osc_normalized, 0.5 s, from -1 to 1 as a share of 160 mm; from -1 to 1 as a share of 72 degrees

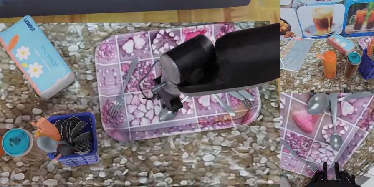R 362 -76 100, 0 10 -99, -98 -19 -2, 17. L 259 442 258, 76 -28 -58, -36 -93 -2, 69. Camera 178 53 959, 25 -9 -97, -35 -94 0

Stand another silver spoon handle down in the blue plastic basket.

[0.037, -0.428, -0.247, -0.166, -0.030, 0.089, 0.53, 0.000, 0.000, 0.000, 0.000, 0.000, 0.000, -1.00]
